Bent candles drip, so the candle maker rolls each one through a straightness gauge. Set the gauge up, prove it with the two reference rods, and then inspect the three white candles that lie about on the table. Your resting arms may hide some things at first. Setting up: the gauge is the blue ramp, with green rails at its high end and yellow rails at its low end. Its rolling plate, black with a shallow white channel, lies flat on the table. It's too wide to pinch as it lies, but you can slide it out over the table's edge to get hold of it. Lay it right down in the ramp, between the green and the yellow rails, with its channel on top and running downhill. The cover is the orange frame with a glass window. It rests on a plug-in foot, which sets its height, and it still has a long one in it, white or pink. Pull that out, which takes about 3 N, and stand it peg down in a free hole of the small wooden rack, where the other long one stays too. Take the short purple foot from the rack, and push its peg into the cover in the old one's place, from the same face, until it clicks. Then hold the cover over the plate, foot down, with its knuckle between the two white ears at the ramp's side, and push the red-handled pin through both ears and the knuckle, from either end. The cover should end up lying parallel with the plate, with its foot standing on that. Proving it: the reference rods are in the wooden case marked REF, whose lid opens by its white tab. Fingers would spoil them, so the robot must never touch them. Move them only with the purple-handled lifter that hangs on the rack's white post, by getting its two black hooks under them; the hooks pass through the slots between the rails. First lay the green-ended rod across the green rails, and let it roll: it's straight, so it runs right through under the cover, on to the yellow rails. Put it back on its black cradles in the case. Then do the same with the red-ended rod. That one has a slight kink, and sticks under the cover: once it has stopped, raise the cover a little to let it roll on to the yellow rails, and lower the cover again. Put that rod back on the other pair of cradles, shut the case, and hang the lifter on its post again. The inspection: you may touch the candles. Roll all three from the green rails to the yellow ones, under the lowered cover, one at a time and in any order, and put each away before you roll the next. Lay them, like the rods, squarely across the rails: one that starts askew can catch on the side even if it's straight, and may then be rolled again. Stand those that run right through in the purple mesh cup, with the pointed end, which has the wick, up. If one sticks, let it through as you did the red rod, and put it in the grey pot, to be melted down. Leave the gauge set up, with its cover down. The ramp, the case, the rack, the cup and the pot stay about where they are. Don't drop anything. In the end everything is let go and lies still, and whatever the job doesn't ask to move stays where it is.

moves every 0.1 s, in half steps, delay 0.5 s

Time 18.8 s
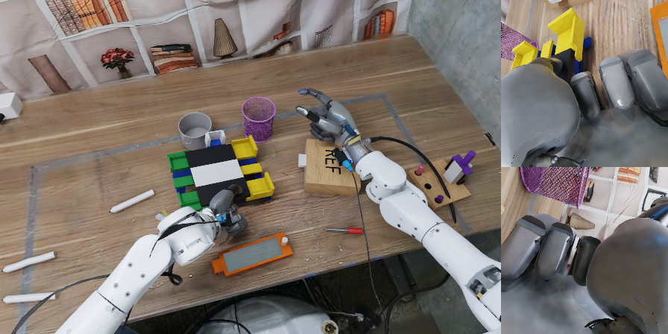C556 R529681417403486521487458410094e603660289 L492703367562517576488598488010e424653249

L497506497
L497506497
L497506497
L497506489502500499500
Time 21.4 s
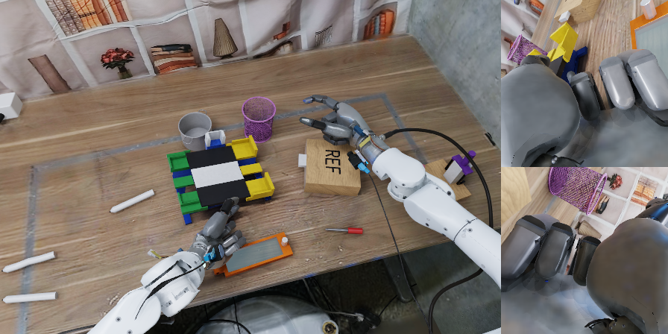C556 R533681408402512513483464408084e618653286 L491702356562494578502600505034e416649233

R519504455505488462495
R517504455504488464500
R516506457502490463494
R518506459503490461500
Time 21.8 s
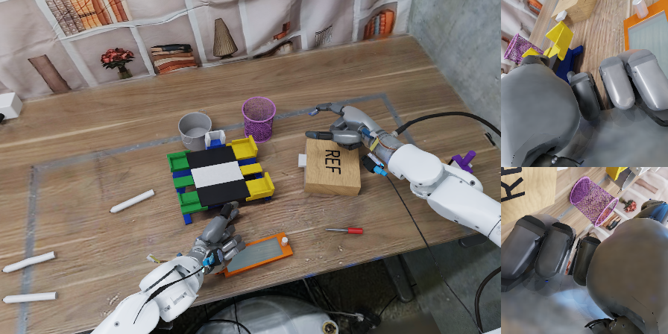C556 R536682399408538506482471406075e630642284 L491703354563495578503600505034e416648232

R518504459502488463495e513466497
R518506459502486463500e510478494
R518508459502488465494
R517506461504488464500
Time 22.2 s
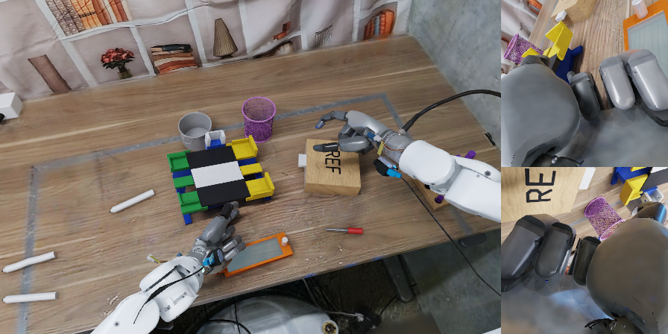C556 R541684391421561501482478404067e638629285 L491703354563495578503600505034e416648232

R518510459504490464500e502478509
R516514457502490463500e500494508
R514520452502490465494
R514522450504490464494
